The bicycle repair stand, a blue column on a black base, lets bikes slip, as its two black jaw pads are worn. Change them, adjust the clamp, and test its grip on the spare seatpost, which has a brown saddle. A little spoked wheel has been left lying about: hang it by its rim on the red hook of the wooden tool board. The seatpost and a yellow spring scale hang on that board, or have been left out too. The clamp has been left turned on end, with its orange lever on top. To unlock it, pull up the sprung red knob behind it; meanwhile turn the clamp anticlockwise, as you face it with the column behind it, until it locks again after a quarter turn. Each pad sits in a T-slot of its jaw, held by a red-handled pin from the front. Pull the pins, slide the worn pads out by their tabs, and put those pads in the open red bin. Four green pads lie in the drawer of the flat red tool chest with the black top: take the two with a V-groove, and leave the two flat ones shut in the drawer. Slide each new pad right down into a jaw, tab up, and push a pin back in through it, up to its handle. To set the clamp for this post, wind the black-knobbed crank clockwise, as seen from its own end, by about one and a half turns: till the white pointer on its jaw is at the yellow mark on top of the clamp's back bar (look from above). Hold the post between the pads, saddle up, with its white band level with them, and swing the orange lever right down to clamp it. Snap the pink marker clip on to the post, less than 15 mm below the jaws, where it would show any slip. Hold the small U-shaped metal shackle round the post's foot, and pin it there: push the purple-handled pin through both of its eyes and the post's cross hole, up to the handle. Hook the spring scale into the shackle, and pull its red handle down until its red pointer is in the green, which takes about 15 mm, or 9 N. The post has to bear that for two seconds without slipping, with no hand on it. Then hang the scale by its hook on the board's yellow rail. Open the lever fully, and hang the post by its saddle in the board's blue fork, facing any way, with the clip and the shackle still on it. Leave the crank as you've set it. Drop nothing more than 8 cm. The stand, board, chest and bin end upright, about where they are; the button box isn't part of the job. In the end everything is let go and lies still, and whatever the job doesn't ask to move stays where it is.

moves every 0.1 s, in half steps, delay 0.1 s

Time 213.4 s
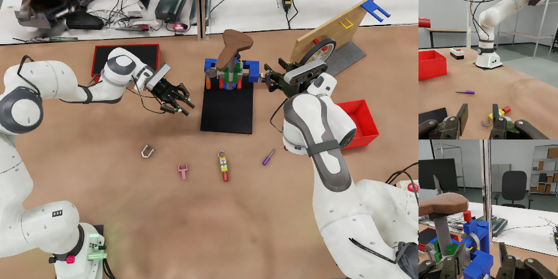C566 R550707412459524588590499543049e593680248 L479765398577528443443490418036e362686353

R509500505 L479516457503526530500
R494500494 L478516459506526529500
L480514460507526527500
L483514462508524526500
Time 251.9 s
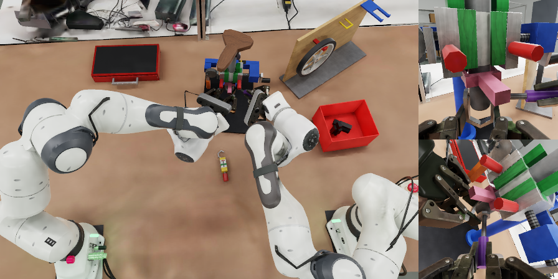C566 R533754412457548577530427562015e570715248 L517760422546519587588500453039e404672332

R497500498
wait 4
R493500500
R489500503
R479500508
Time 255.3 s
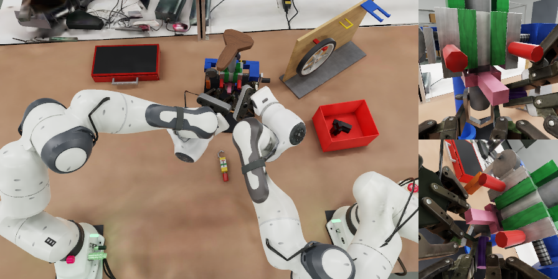C566 R524754417458548577530427562015e566716254 L517760423546518587588500453042e404672332

R497500498 L498508496497500501506
R496500500 L496504484
L490502473
L474498454
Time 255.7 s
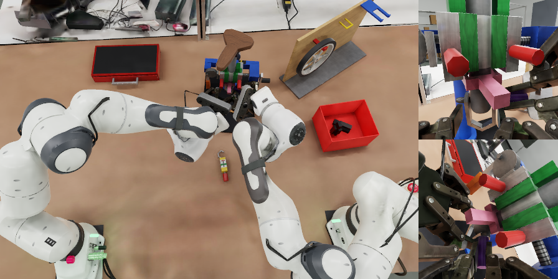C566 R524754417458548577530427562015e566716254 L517760422546518587588501453050e404671331

L462494447
R496500500500500500514 L444494453495498501500
R497500498500500500510 L434502465490498505500
R498500499500500500510 L423510484486498508500
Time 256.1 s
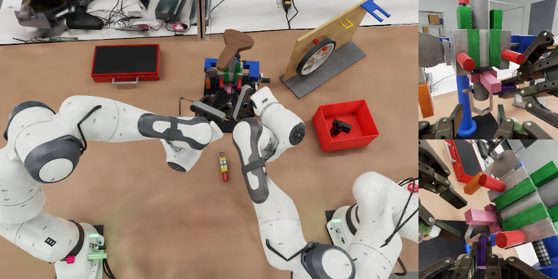C566 R523754416457548577530427562019e566716254 L511757412547520586588500452050e400664324

R511500504 L422512490484500507500
R517498499 L419514491483500509500
R511490486 L416512492483500509500
R517482464497500501500 L418510493483498509500
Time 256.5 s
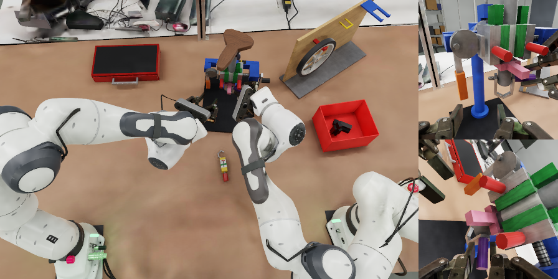C566 R524753416457548577530427562025e567715253 L496757410546530583587501451050e392657316

R525478450 L419512491483498509500
R521488445489502503518 L419512491483498509500
R514502450482506503518e544434477 L419512491483498509500
R503518460472508504515 L419510491481500508500
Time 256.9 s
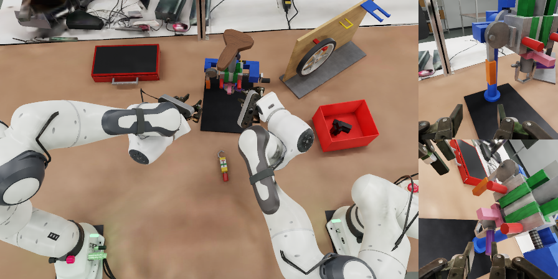C566 R527751406457551574531431566032e574708247 L481757408544541580587501451050e386653308

R496524465468508507506 L420510489481500508500
R494532464465508504500 L419510491482498510500
R490536462465508504500 L420510489482498510500
R487536460465508504500 L420512489480498509500
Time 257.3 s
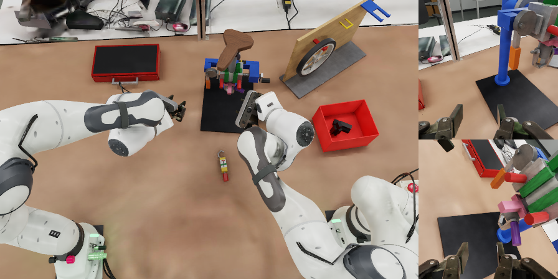C566 R525756398458566562538451578043e580693249 L466757407542553574587501451050e382650302

R490534462466510503500 L419510491480496509500
R491534464467514501500 L422510490480496509500
R488534462467514501500 L424510487480498509500
R488534462469516498500 L419508487480498509500
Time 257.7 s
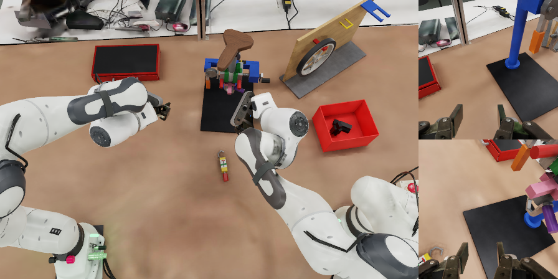C566 R522764390460579547546473584043e583685252 L451757405537564567587501451050e378649298

R489534463470518496500 L421508488480496509500
R487534467471520494500 L423508489480496509500
R488536465471520494500 L423510489479496508500
R489534468471522490500 L455506489485496505500
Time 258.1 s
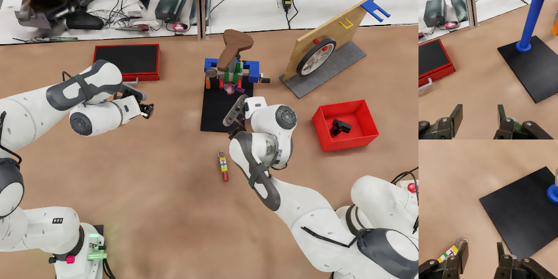C566 R520771381468589532557491582043e583683254 L436758404532574559588501452050e377649295

R487534467472522488500 L482504491492496502500
R487532467475524487500 L495506492
R489534468477526488500 L497510493
R489534468479526485500 L492508498
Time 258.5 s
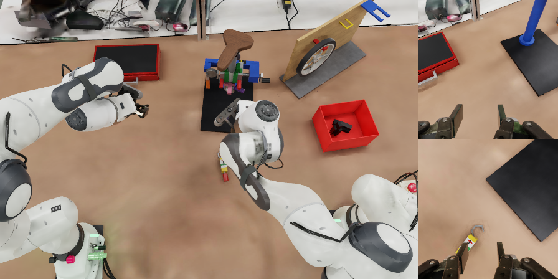C566 R517779374479596518570502571043e579684257 L433757403530576557588501452050e381649295

R488534469480526483500 L495508497
R488532469483526483500 L498506496
R488532469484526484500 L499504497
R488532469488528481500
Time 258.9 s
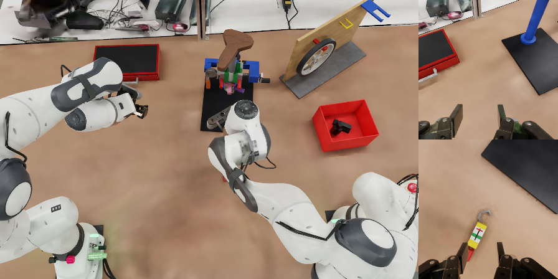C566 R515786366493600506583503555043e574688260 L432758403530577556588500453050e380649295

R488532469489530479500
R488532469490528478500
R488530469490528478500
R488528474492526479500
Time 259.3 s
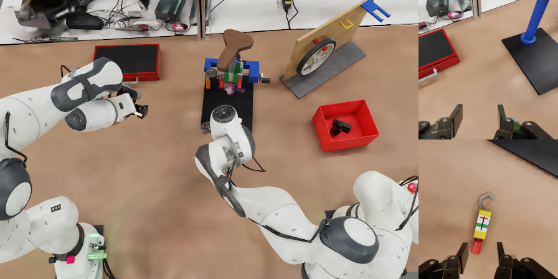C566 R513793359508600498593493536043e569694263 L432758403530577556588500453050e380649295

R490522478494522483500
R491518483495518485500
R496510491498510492500e492502514
R496508495497508493500
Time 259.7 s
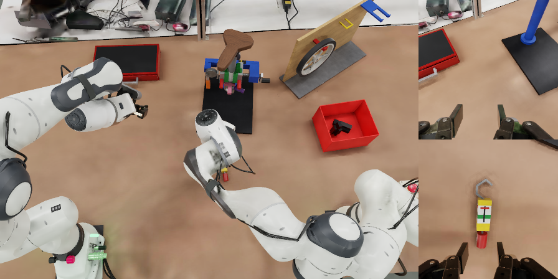C566 R511797354519598491596483523043e565698266 L432758403530577556588500453050e380649295

R498508492497510493500
R496510488497508493500
R496512491498508492500
R498510492498510492500
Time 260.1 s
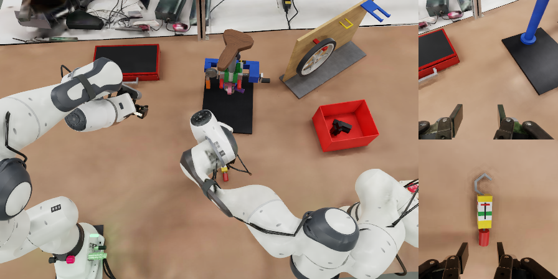C566 R510799352523597488596480517043e564699268 L432758403530577556588500453050e380649295

R495510492497508493500
R496506495498506496500
R499504497
hold
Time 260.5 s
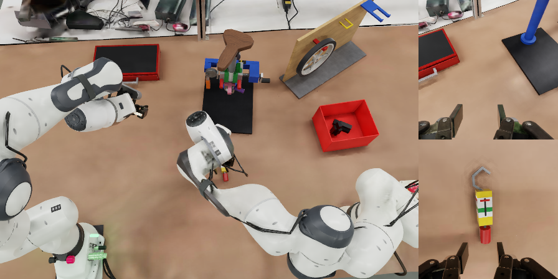C566 R509800350526596485596476512043e563700270 L432758403530577556588500453050e380649295

hold
hold
R504512500
R508524498
R511540497
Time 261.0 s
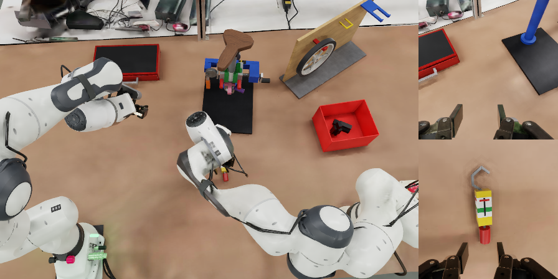C566 R510802350526595485596476512043e562701270 L432758403530577556588500453050e380649295

R512548496
R510544495
R508536495
R505528496
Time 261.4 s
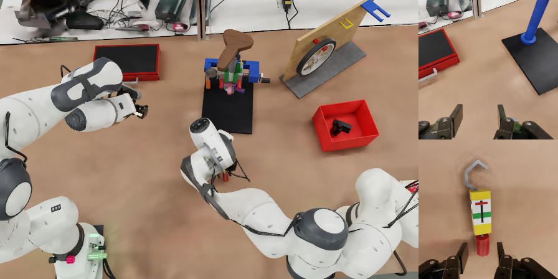C566 R513810349526595485596475512043e562704269 L432758403530577556588500453050e380649295

R507528497
R503518499501500503460
R500508500501500503460
R500502500500500500461
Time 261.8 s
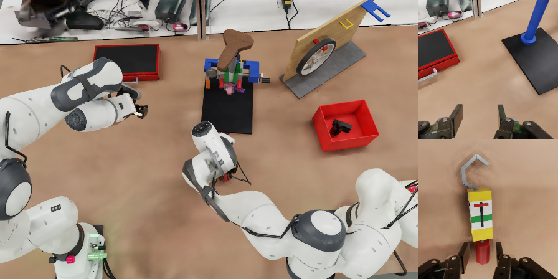C566 R513814348526595485596476512035e561706268 L432758403530577556588500453050e380649295

R500502500500498500471
R499500502500498500479
R499500502500500500480
R501502503500500500480
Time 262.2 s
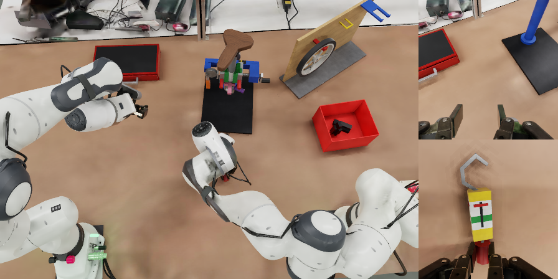C566 R513815348526595485596476512021e562705268 L432758403530577556588500453050e380649295

R500502500
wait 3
R500492500
R500484500
R500462500
R501442498
R502428497
R505428496
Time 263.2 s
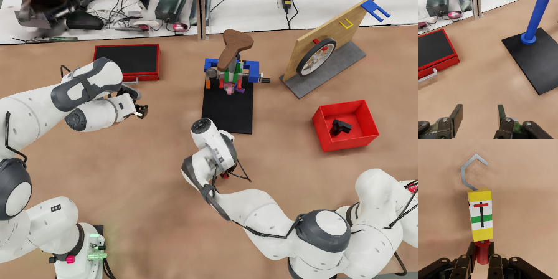C566 R513807349526596485596476513021e563703268 L432758403530577556588500453050e380649295

R505458499
R505486499
R504504500
hold
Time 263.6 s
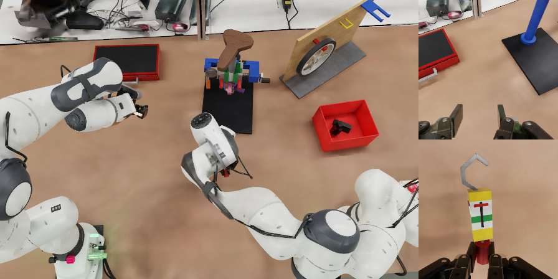C566 R513800348526595485596476513021e565699267 L432758403530577556588500453050e380649295

R499496502
R500496500
hold
hold
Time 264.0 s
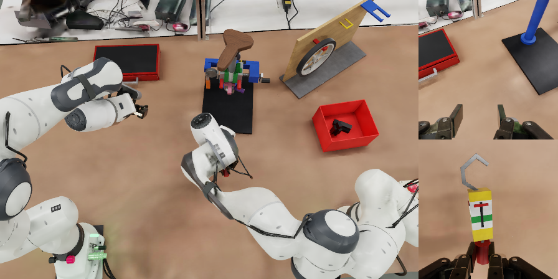C566 R513800349526595485596476513021e565699267 L432758403530577556588500453050e380649295

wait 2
R503490502501496505490
R504482505504492512490
R508464510508486521490
R512454512510480527490
R515446514509478531490
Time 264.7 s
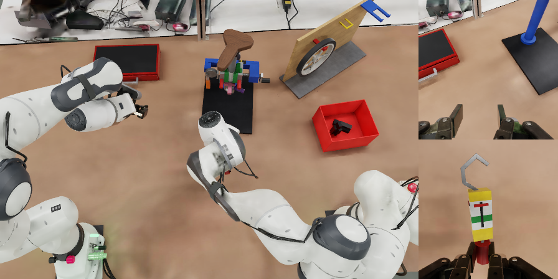C566 R514795350516598490597486520021e569694263 L432758403530577556588500453050e380649295

R517448515509478531490
R519452516511478532490
R517456515512478531490
R522462518510478529490
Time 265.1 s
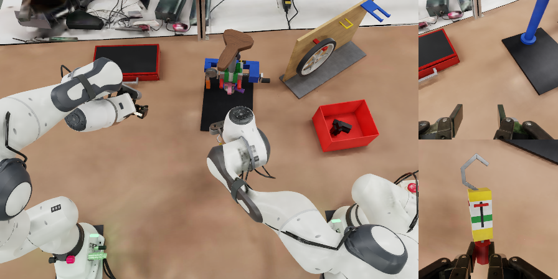C566 R517783354494600498593506535021e580685256 L432758403530577556588500453050e380649295

R524468522509478531490
R530476527508478533490
R536480526509478531490
R539488528509476531490
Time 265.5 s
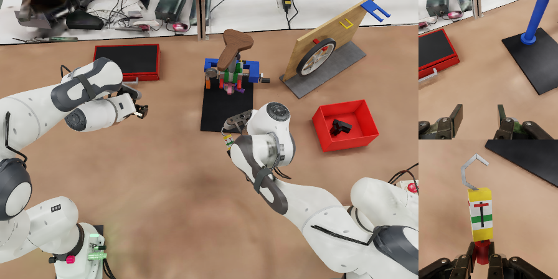C566 R523777358472596502583523551021e589677255 L432758403530577556588500453050e380649295

R542492532508476530490e532452536
R546502539509476528490
R543504545511476528490
R538510549516476528490
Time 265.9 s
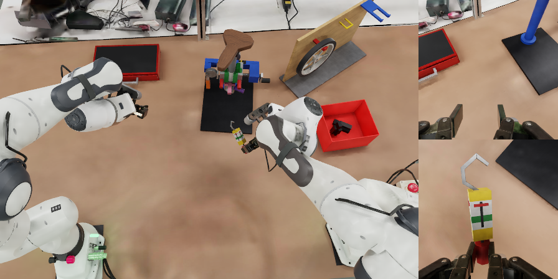C566 R532776365452588501566536566021e595668262 L432758403530577556588500453050e380649295

R536514549518476525490
R530512555519478523490
R529512557519478523490
R522514560523478521490
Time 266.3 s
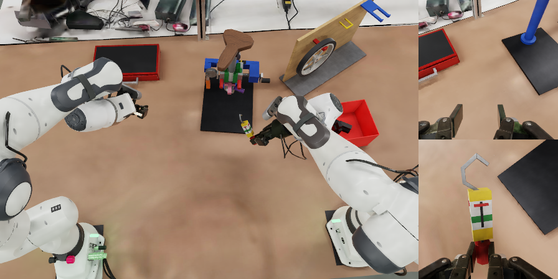C566 R540779376437578502547536581021e595661277 L432758403530577556588500453050e380649295

R520516563525478520490
R510516564528482519490e526476616
R508518565527484521490e525486613
R502518562526486523490
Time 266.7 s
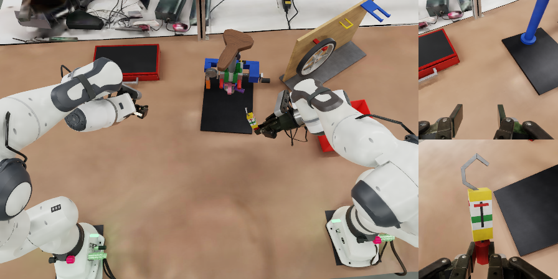C566 R544782388426567505529526592021e597657298 L432758403530577556588500453050e380649295

R497520559526488523490
R484526551525494524490
R475528546523498523490
R471524541520502526490
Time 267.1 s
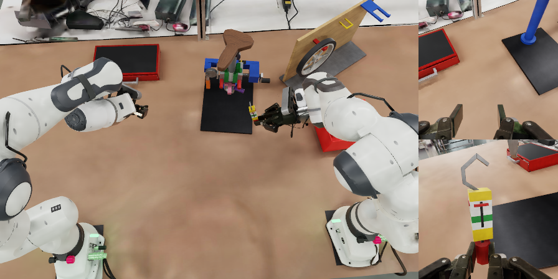C566 R543786399415551511520512597021e591662313 L432758403530577556588500453050e380649295

R476518537516504524490
R478516529514504520490
R479514520510504515490
R482510515506502513490
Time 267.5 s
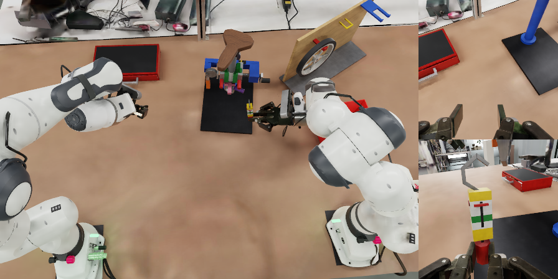C566 R538789406408535518521505598021e582671321 L432758403530577556588500453050e380649295

R487508513505502510490
R489506514507502509490e476528509
R488506512505502508490e474528505
R486508508505502508490
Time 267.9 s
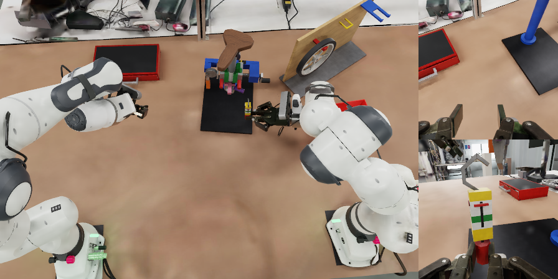C566 R535790408406528520522503598021e578676325 L432758403530577556588500453050e380649295

R489508510504504509490
R495504509503502507490
R500504504
Re490508497
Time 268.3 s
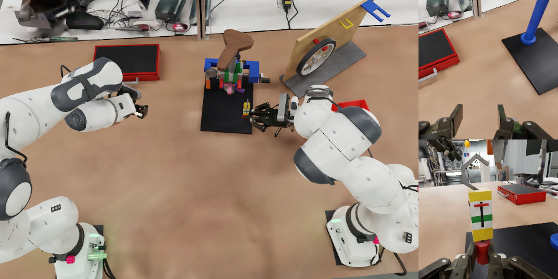C566 R534792409405523522523502597021e575679326 L432758403530577556588500453050e380649295

Re491506495
hold
hold
hold
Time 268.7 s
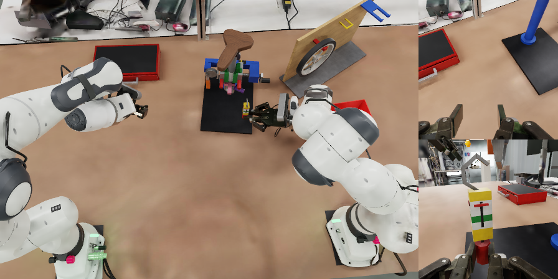C566 R533792409405523522523501597021e574680325 L432758403530577556588500453050e380649295

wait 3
R493500503
R485498505500498500490
R469496509500494500490
R460498513500492500490
R457498514500492500490e478524494
R458498512e479522492
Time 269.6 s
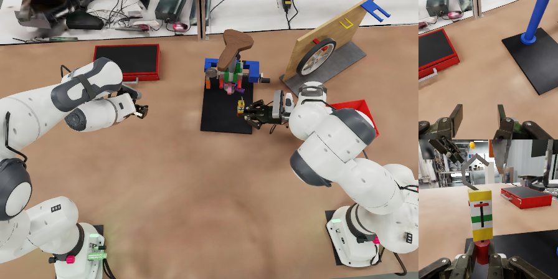C566 R527790411404522518519501598021e573682325 L432758403530577556588500453050e380649295

R456496511
R454496510
R466498517
R479500520
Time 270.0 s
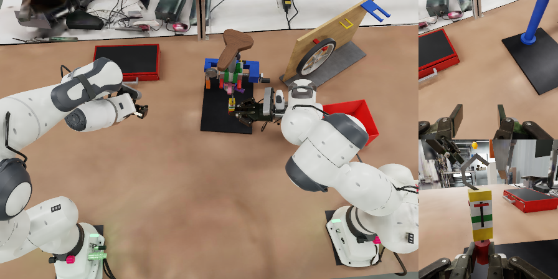C566 R518789413404521517518501598021e570685323 L432758403530577556588500453050e380649295

R492502525
R497502528
R499504529
R497504524
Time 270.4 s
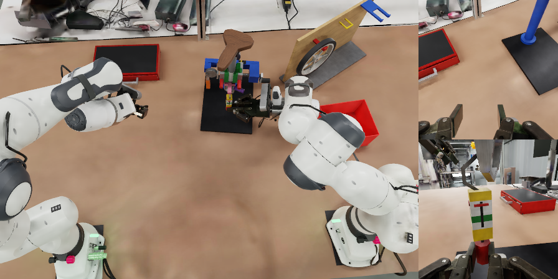C566 R516789418404521518518501598021e569687325 L432758403530577556588500453050e380649295

R496512514
R499518506
R501522503
R501522503
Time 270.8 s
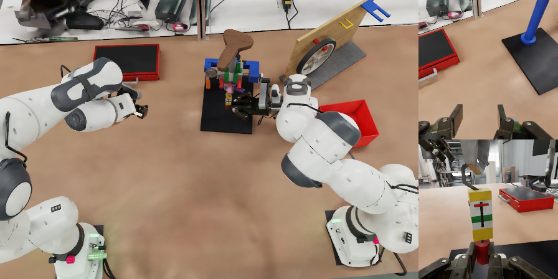C566 R516792421404522517518501598021e568690327 L432758403530577556588500453050e380649295

R499518502
R500522500
R500516500e492516502
R500518500e492518502
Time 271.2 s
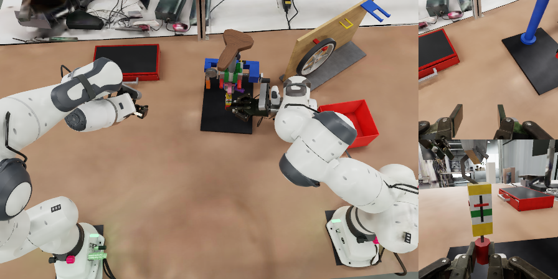C566 R516794421404521517518501598021e567692329 L432758403530577556588500453050e380649295

R501522498
R501524498
R501526498
R501522498
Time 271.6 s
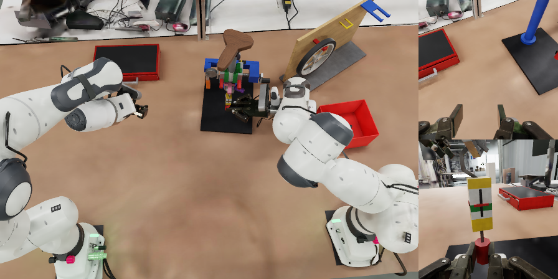C566 R516796421404520517518501598021e566694329 L432758403530577556588500453050e380649295

R503518499
R503516499
R503516499
R503516499
R502516497
R502516497
R502516497
R502516497
R504516498
R504516498
R504516498
R504516498
R502516497
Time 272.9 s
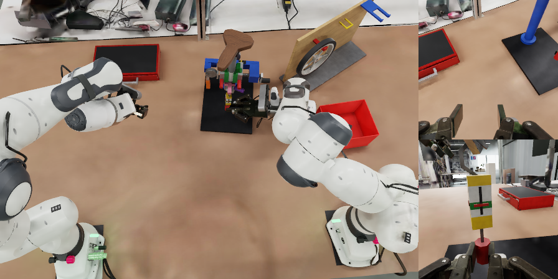C566 R516796422404520517518501598021e566695329 L432758403530577556588500453050e380649295

R502516497
R502516497
R502516497
R502516497
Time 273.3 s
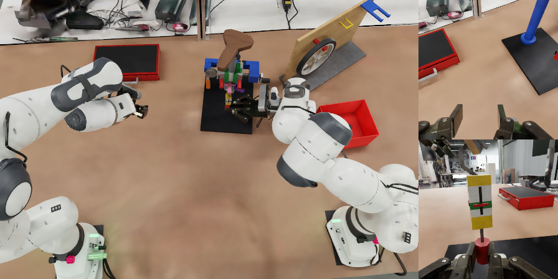C566 R515796422404520517518501598021e566695329 L432758403530577556588500453050e380649295

R504516498
R504516498
R504518498
R502518497
